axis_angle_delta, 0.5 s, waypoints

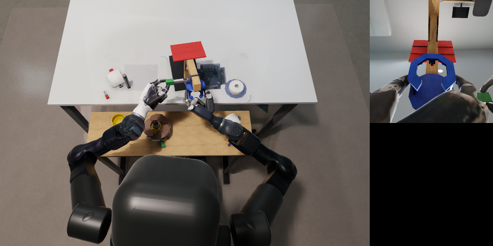R 489 -62 248, 96 20 20, -20 98 -2, 57, tips -1 78 171, 6 151 175, -6 102 117, -26 105 118, -44 107 116. L 482 39 302, 33 -81 48, 93 20 -30, 16, tips -6 85 180, -5 127 183, 9 98 122, 27 101 123, 45 104 119. Camera 12 -37 1085, 37 1 -93, 4 -100 0

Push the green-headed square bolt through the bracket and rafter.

right position: 0.0 0.0 0.0; gripper: 1.2; thumb: 0.0 0.0 0.0; index: 0.0 0.0 0.0; ring: 0.0 0.0 0.0
left position: 0.0 -0.2 -0.4; rotation: 0.01 0.94 0.34 1.5; gripper: 0.0; thumb: 0.0 0.0 0.0; index: 0.0 0.0 0.0
